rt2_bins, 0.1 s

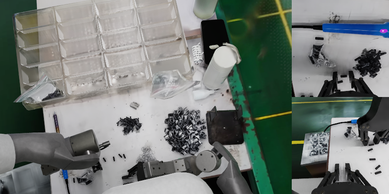R 180 62 12, 0 93 -37, 100 0 1, 14. L 262 140 12, 0 0 -100, 99 15 0, 25. Camera 105 17 1117, 28 -5 -96, -19 -98 0

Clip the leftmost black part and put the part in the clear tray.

0 128 128 128 128 128 128 215 128 128 128 128 128 128 175
